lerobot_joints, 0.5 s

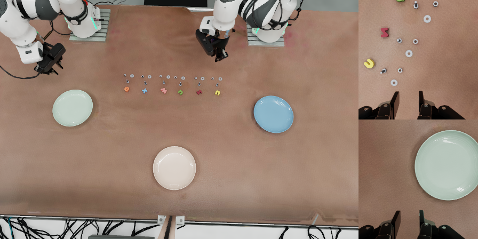R joints 6 -23 -7 -160 -5 139 -59, 361 -530 174, 0 1 -100, 88 -47 0, 32. L joints -26 -9 -27 -151 -3 142 11, 255 197 145, 2 2 -100, -89 -46 -3, 33. Camera 870 25 1033, -31 0 -95, -2 100 1
{"right_j1.pos": 6.1, "right_j2.pos": -23.2, "right_j3.pos": -7.2, "right_j4.pos": -160.5, "right_j5.pos": -4.5, "right_j6.pos": 138.6, "right_j7.pos": -59.4, "right_grip.pos": 36, "left_j1.pos": -25.6, "left_j2.pos": -8.8, "left_j3.pos": -27.3, "left_j4.pos": -151.3, "left_j5.pos": -3.3, "left_j6.pos": 142.0, "left_j7.pos": 11.0, "left_grip.pos": 37}

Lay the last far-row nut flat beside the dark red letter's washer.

{"right_j1.pos": 6.1, "right_j2.pos": -23.2, "right_j3.pos": -7.2, "right_j4.pos": -160.5, "right_j5.pos": -4.6, "right_j6.pos": 138.6, "right_j7.pos": -59.4, "right_grip.pos": 36, "left_j1.pos": -24.8, "left_j2.pos": -9.0, "left_j3.pos": -28.2, "left_j4.pos": -150.3, "left_j5.pos": -6.0, "left_j6.pos": 141.0, "left_j7.pos": 13.4, "left_grip.pos": 36}
